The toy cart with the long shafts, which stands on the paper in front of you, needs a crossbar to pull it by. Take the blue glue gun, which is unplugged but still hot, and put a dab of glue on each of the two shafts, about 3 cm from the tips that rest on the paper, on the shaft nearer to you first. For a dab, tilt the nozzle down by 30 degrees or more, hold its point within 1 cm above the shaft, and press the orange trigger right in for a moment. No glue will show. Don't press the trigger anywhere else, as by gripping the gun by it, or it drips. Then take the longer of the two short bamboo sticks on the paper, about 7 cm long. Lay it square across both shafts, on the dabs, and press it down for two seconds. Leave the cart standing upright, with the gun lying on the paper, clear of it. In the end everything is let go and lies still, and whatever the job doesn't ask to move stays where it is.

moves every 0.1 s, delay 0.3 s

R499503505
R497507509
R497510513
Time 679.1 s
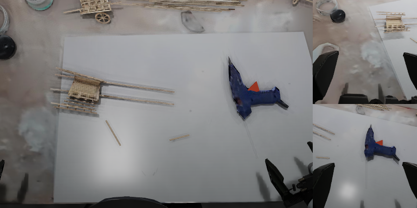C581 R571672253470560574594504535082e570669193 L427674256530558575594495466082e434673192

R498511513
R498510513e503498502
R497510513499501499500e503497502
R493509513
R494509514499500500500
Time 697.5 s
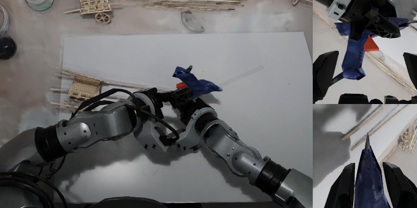C581 R524704290457564564433430525033e574658232 L523684284560568542425566501082e448668250

R501495505 L503491502503501499500
R501496504 L502493502
R501497503 L501495501
L501496501
L501497501
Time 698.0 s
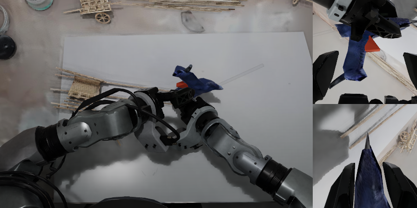C581 R524703291457563564433430524033e574658232 L523683285560567543425566503082e448667250

hold
hold
hold
hold
R499502499 L503503502
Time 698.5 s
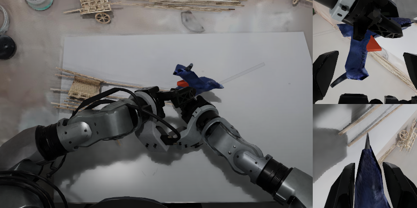C581 R524703291457563565433430524033e574658232 L523682285561566543425566504082e448667250

R499503498 L505505505499499500500
R498504498 L506507506
R499505497 L505509505
R499505497 L504508504500499500500
R500506497 L504507504
R499505497 L504507504
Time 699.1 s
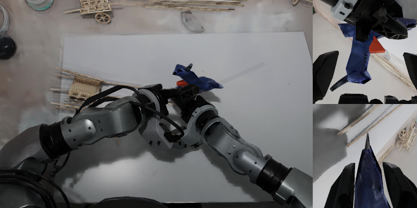C581 R524703291457563565433430523033e574658232 L525683286561566543426567503082e450667251

R499505497 L504508504499499501500
R499505497 L503506504
R499505497 L502505502
R499505497 L501504502
R499504497 L502504502
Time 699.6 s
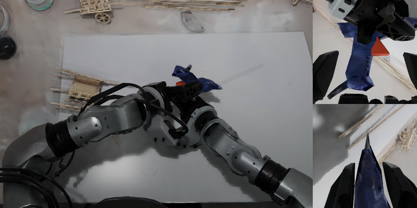C581 R524704291457563565433430523033e574659232 L528685288561566544426567502082e452668251

R499504497 L503504502
R500504497 L503505502499500500500
R499504497 L503505502
R500504498 L502505502
R500502499 L502504501
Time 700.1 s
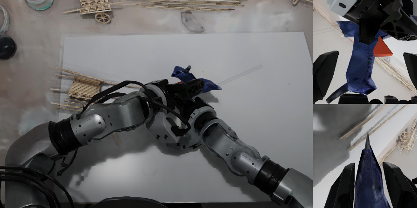C581 R524704291457563565433430523033e574659232 L528686289561566544426567501082e453668252

R500502499 L502503501
L502503502
R500502499 L502504502
L502504502
R500502500 L503504502
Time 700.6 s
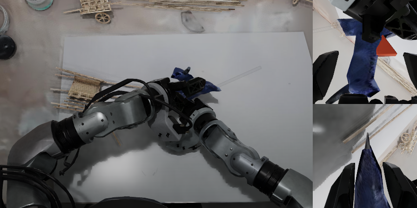C581 R523705290457563565433430524033e574660232 L529687291561566544427568501082e454668252

L503504502
L501503501
L500503500
hold
hold
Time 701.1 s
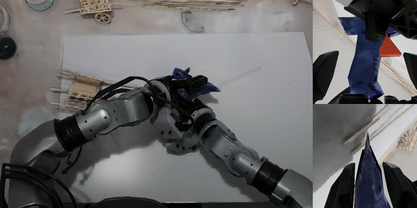C581 R523706290457563565433430524033e573660232 L530688292561566544427568501082e455668253

hold
hold
hold
hold
hold
L500500500500500500460
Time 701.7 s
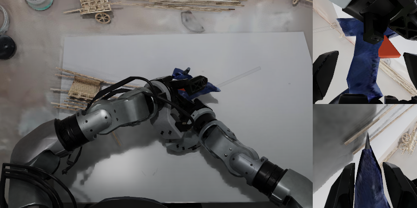C581 R523706290457563565433430524033e573660232 L530688292561566543426567501082e456668253

L500500500500500500460
L500500500500500500468
L500500500500499500486
L499500500500499500489
L499500500500499500489
L499500500500499500489
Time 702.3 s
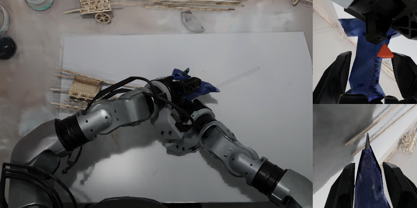C581 R523706290457563564433430524033e573660232 L531688291561566543426567502049e456668253

hold
hold
hold
hold
hold
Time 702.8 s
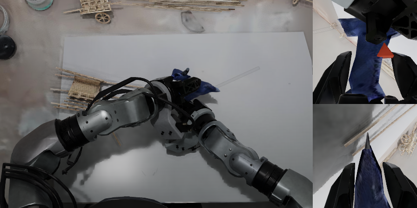C581 R523706290456563564433430523033e573660232 L530688291561566544426567501049e456668253

hold
L500500500500500500535
L500500500500500500535
L501500499500501500524
R497501497 L502499499500501500506
R498501497
R498501498
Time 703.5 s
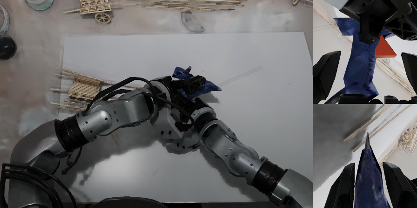C581 R524706291458563566433430524033e573660232 L530689292560566545426567500078e456668253

R498501498
R499499502 L500499503
R499498504 L501497506
R500497506 L501497507
R501497507 L501497506
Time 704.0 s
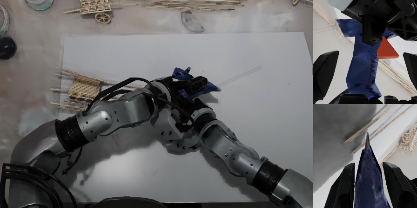C581 R524706290457563565433430524033e573660232 L530688292560566544426567501081e456668253

R501497507 L501498505
R501497508 L501498505
R500498507 L501498505
R500498507 L501498505
R500498507 L501498504
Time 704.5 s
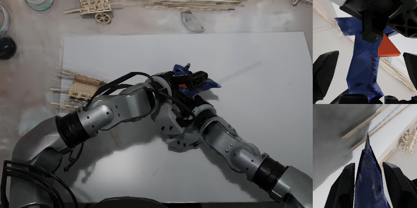C581 R524705292457563564432431523033e573660233 L530688294560567544425566501081e457666254

R500497507 L501499504
R500497507 L501499504
R500497505 L501498503
R500498505 L501499503
R500499506 L501499503
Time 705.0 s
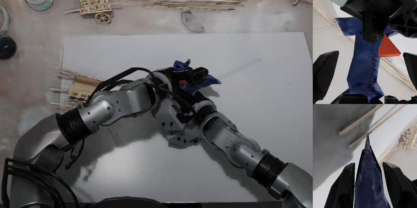C581 R524705294457564564432431523033e573659234 L530688296560567544425566501081e457665254

R500499507 L501500504
R500499507 L502500504
R500499506 L502501504
R500499506 L501501503
R500499505 L501501502
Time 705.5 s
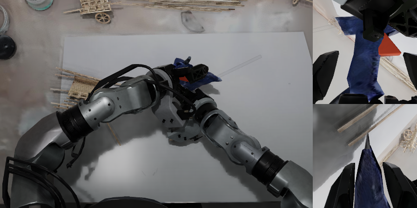C581 R524706295457564564432431523033e572660235 L531688298560567545425567501081e458665255

R500498504
R500498503
R500498502
R500498503
R500498503
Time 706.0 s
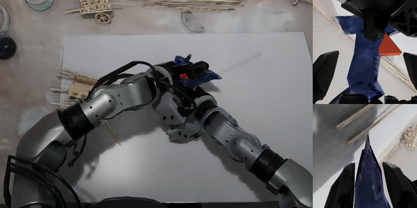C581 R524706296457564564432431524033e571660235 L531688299560566545426567501081e459664255

R500498502
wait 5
R500500502 L499500501
R500501503 L499501502
R500502504 L499501503
R501503502 L499501503
R501503501 L500501502500500500460
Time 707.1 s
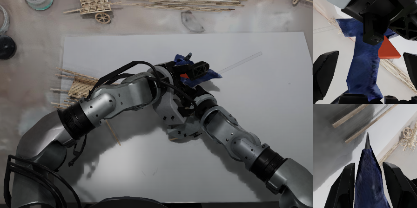C581 R524705297457563565433430523033e571660236 L531688299560566544426567501081e459664255

R501502500 L500500500500500500460
L500500500500500500468
L499500500500500500487
L499501500500500500489
L499501500500500500489
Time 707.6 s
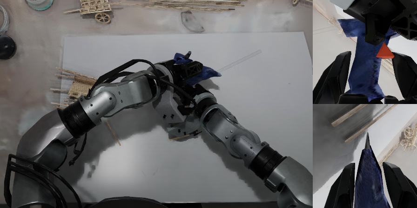C581 R524706298457563564433430523033e571660236 L531688300561566544426567501048e459664256

L499501500500500500489
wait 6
L499500501500500500535
L499500501500500500535
R499501498 L501500500500500500525
R497501497 L502499500500500500506
R497501498
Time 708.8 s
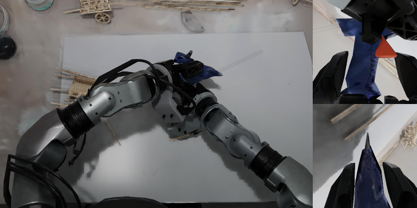C581 R525706299458562566433430524033e571660236 L531688300561566544426567501067e459664256

R498500498
R498500499
R498497499 L497495497
R500496500 L494490494
R500494500 L494486491
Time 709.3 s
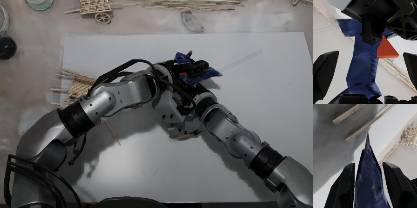C581 R524706298457563565433430524033e571660236 L531689299561566544426567501081e458664256

R501494501500501501490 L494486490
R501493501499502502490 L493487490498498497500
R502494501498504503490 L491488490496496495500
R503494500497505503490 L491488489496495494500
R503496501497504502490 L492489492497496495500
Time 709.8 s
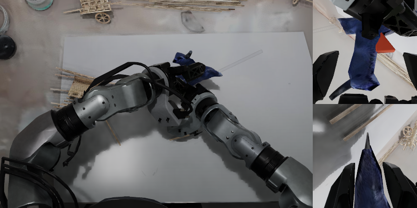C581 R524705298457563565433430524033e571659236 L528685297560567544425567501081e456664255

R504496500496505503490 L492491492496495494500
R505498500495507504490 L489493492495493492500
R506496500494508505490 L487493490494491491500
R505497500495507504490 L490492492496493492500
R506497499495506504490 L490492493496494493500
